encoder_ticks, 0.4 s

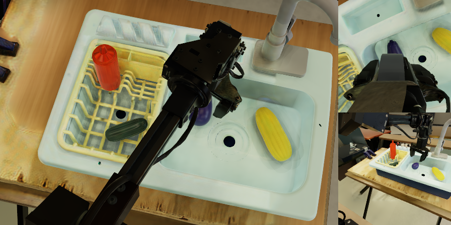R joints -16 27 -25 6 84 3, 408 -102 78, 3 6 -100, -36 -93 -7, 51. Camera 107 -125 718, 38 9 -92, 24 -97 0
1865,2353,1761,2114,3006,2087,51

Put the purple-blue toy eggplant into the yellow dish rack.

1862,2361,1770,2121,2996,2042,51
